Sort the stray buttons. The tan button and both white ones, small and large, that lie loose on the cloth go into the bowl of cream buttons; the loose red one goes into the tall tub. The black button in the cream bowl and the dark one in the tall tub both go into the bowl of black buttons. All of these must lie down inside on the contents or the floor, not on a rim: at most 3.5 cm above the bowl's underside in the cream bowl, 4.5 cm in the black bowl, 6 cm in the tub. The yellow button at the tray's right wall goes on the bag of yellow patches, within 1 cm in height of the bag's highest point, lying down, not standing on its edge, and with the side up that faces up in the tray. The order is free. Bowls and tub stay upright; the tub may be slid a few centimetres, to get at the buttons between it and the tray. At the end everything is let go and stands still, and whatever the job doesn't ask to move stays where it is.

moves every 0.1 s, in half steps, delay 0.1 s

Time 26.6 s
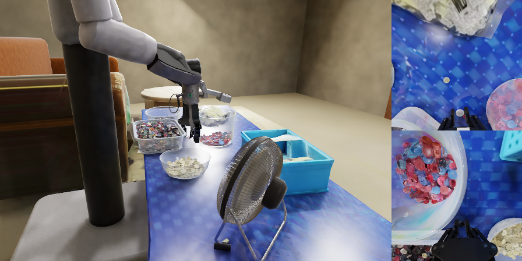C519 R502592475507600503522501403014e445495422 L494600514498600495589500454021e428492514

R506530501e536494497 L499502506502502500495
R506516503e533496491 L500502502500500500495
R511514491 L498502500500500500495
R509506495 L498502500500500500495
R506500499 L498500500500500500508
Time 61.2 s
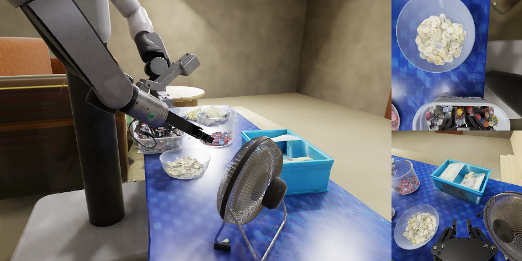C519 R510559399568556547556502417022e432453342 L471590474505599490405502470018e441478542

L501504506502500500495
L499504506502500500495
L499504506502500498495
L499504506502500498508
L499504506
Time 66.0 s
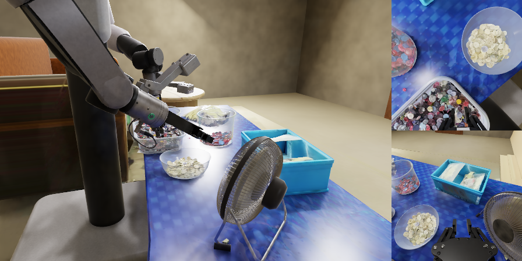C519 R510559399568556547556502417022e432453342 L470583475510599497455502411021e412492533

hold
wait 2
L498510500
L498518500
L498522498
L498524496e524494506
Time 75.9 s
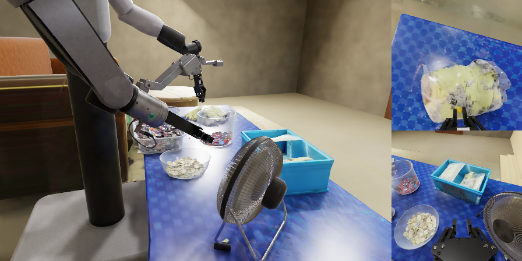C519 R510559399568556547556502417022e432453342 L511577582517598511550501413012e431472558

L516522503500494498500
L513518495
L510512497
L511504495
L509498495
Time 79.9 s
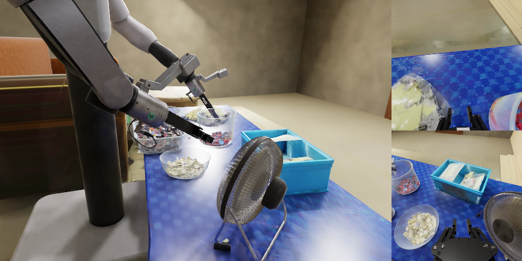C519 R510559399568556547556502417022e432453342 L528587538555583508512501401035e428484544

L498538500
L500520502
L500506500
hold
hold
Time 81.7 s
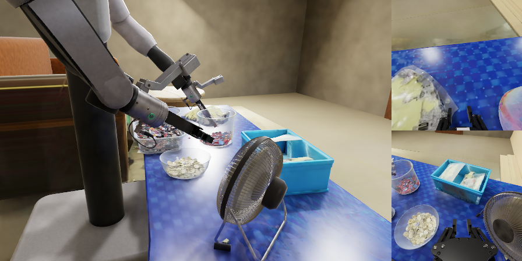C519 R510559399568556547556502417022e432453342 L524595542556583508511502401035e429485541

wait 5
L496500504502502502500
L491500505
L489500507
L489502507
L489502507
L487502505
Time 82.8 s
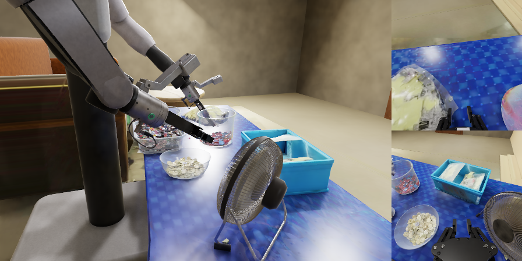C519 R510559399568556547556502417022e432453342 L522595544555583508511503401035e428485543

L500502498
L515502491
L525498486
L528498484
L515500489
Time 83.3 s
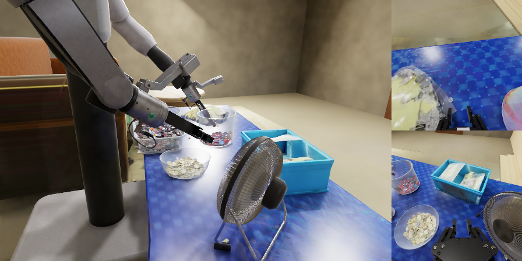C519 R510559399568556547556502417022e432453342 L524595543555583509511503401035e429485542

L507498493
L502498496
L502500496
hold
hold
L503498494
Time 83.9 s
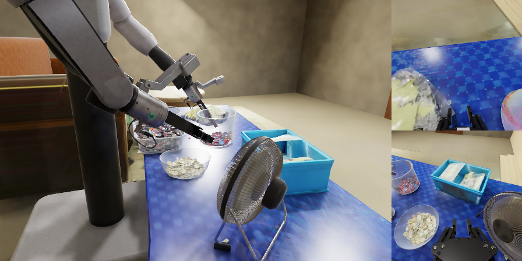C519 R510559399568556547556502417022e432453342 L525595543555583509511503401035e431485540

L503498494
L502498496
hold
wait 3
L510502497
L523502494
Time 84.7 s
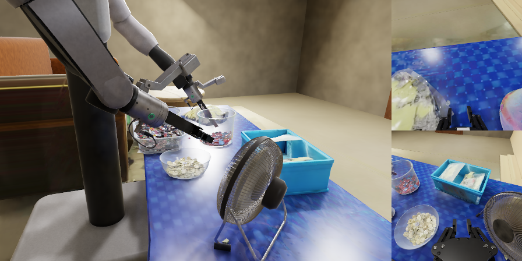C519 R510559399568556547556502417022e432453342 L526595542555583508511503401035e432484540

L529502495
L530502497
L522506504
L517506508
L505506511
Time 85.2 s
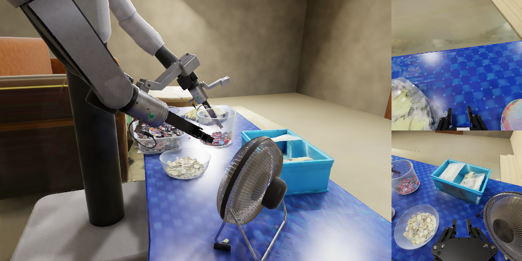C519 R510559399568556547556502417022e432453342 L532596542555583508510502401035e439483534

L501502510
L499500506
hold
hold
hold
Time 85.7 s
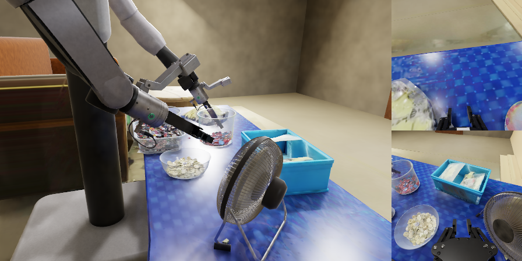C519 R510559399568556547556502417022e432453342 L532597543555583508510503401035e441483532

hold
L500502502500498498500
L500506502
L498508500
L500504498
hold
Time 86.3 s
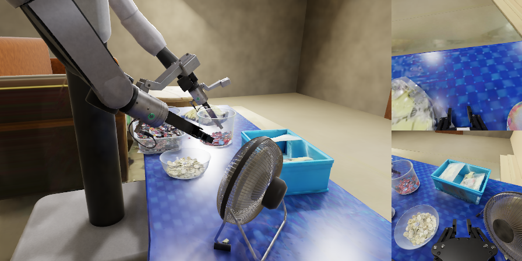C519 R510559399568556547556502417022e432453342 L532598544555583509511503401035e442483530

hold
hold
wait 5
L498502496
L497502494
L495502489
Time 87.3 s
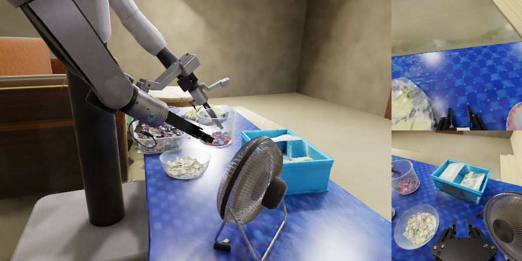C519 R510559399568556547556502417022e432453342 L532598543556583508511503401035e442483529

L493502489
L495502493
L496504500
L496504504
hold
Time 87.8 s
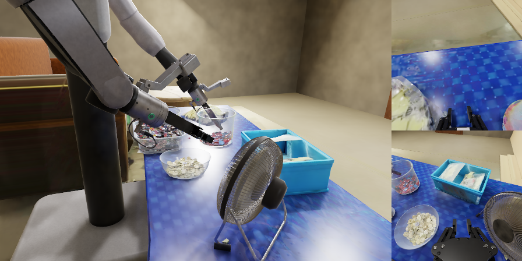C519 R510559399568556547556502417022e432453342 L531598541555583508511503401035e441483530

hold
hold
L500488500
L500478500
L498484504504504500500
L497492506508508501500
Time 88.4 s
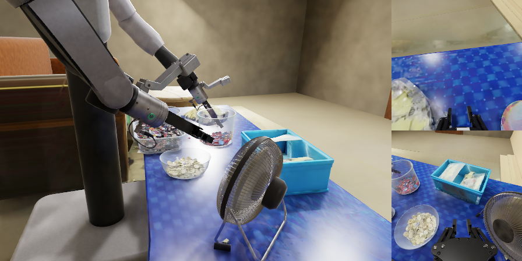C519 R510559399568556547556502417022e432453342 L532595542556583509511503401035e438483534

L497494508520518502515
L497494514532526505515
L499492516536532503509
L500490520538534503500
L498492522540534504500
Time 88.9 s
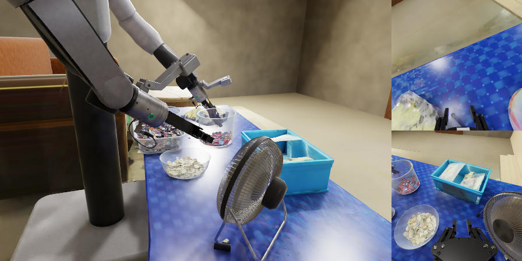C519 R510559399568556547556502417022e432453342 L532593545557581517489527404049e437483537

L500492520540534504500
L498494518536530503500
L500494518534528503500
L499498512524520502500
L499502510516512501500
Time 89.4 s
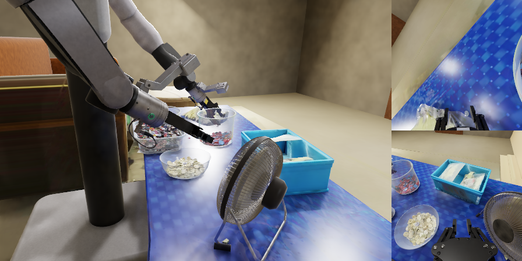C519 R510559399568556547556502417022e432453342 L532591549561575526464555424049e439481538

L500510504508506501500
L500516502
L498512502
L496506500
L496502500
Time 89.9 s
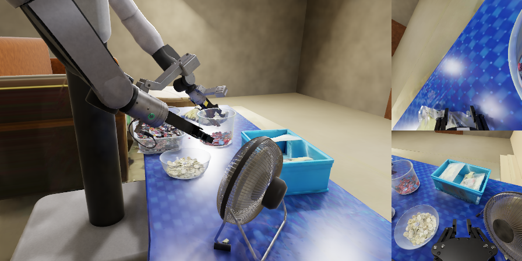C519 R510559399568556547556502417022e432453342 L532593550562574527461558429049e440482535

L496502498
L496502500
L496502502
L496502502
L496502502
L496502502
L498502502
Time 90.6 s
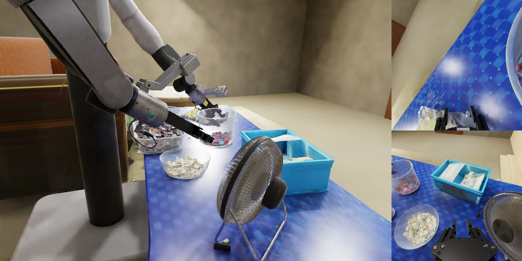C519 R510559399568556547556502417022e432453342 L532593550562574527461558429049e440482535

hold
hold
hold
hold
L500504498
L500506498
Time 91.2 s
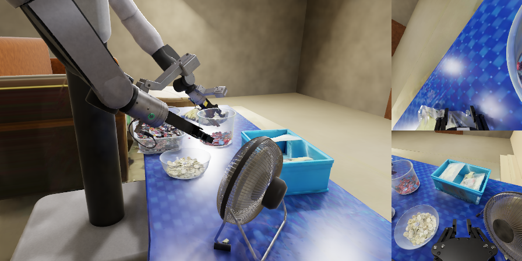C519 R510559399568556547556502417022e432453342 L532593550562574527461558429049e440482535

L500504498
hold
hold
hold
L500502498
hold
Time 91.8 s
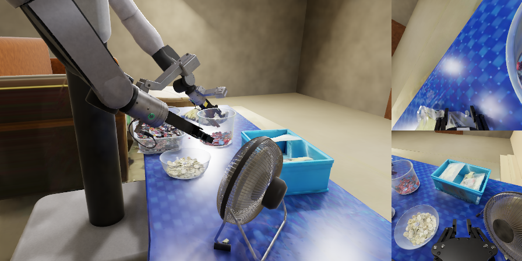C519 R510559399568556547556502417022e432453342 L532594550562574527461558429049e441482533

hold
hold
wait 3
L500502500
hold
hold
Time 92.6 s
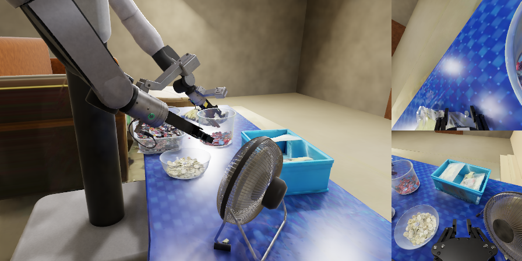C519 R510559399568556547556502417022e432453342 L532594550562574527461558429049e441482532

hold
hold
L500502500
hold
hold
L498502500
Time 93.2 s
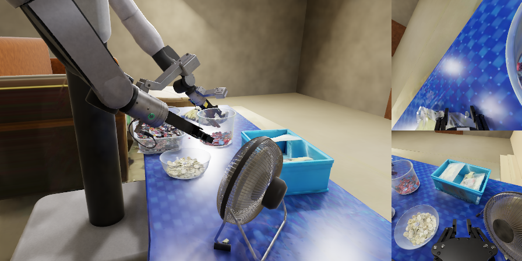C519 R510559399568556547556502417022e432453342 L532594550562574527461559429049e441483532

L498502500
L496502500
L496502500
hold
hold
hold
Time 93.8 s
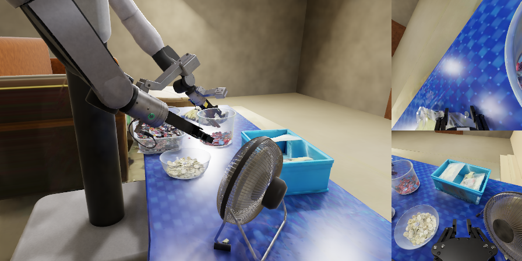C519 R510559399568556547556502417022e432453342 L532594550562574527461558429049e441482532

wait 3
L498498502
L498494504
L503492508
L509490513
L512492517
L514492519
